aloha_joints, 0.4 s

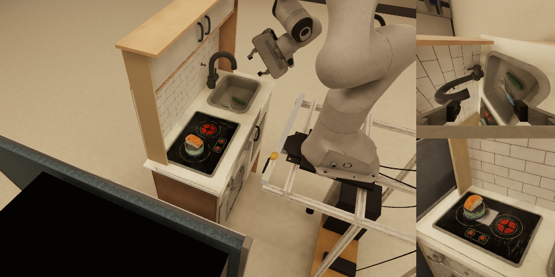R joints -41 43 -24 -119 79 103 -10, 339 -370 168, 67 52 -52, -57 -9 -82, 75. Camera 96 663 825, 28 -63 -73, -91 -41 0
[-0.715, 0.757, -0.412, -2.077, 1.384, 1.795, -0.175, 0.96]

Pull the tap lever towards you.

[-0.707, 0.758, -0.390, -2.075, 1.429, 1.819, -0.168, 1.00]
